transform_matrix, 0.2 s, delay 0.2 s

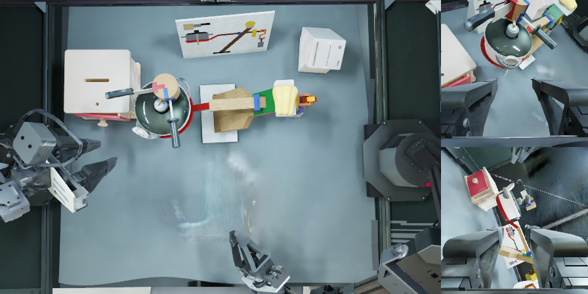R -153 -37 164, 80 59 8, 17 -36 92, 25. L 20 212 240, 41 -65 -64, -62 -71 33, 44. Camera 0 2 848, 5 -1 -100, -1 -100 1
right matrix: -0.567 0.174 0.805 -0.153 0.724 -0.360 0.588 -0.037 0.392 0.916 0.078 0.164; gripper: 0.025
left matrix: 0.669 -0.623 0.406 0.020 -0.265 -0.710 -0.652 0.212 0.694 0.329 -0.640 0.240; gripper: 0.044

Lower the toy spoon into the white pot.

done
